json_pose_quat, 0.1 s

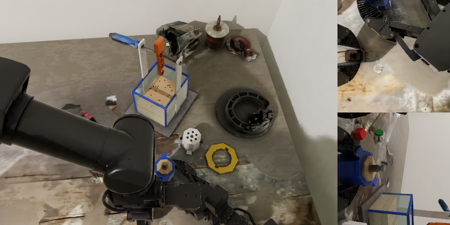R 387 107 34, 54 82 -18, 84 -55 0, 53. L 272 139 21, 0 -1 -100, -99 -16 0, 22. Camera 150 59 777, 50 8 -86, 15 -99 0
{"right": {"position": [0.387, 0.107, 0.034], "rotation": [0.303, -0.675, -0.365, -0.565], "gripper": 0.053}, "left": {"position": [0.272, 0.139, 0.021], "rotation": [0.001, 0.761, -0.648, 0.003], "gripper": 0.022}}

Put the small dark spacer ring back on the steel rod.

{"right": {"gripper": 0.012}, "left": {"position": [0.272, 0.139, 0.022], "rotation": [0.002, 0.762, -0.648, 0.003], "gripper": 0.000}}
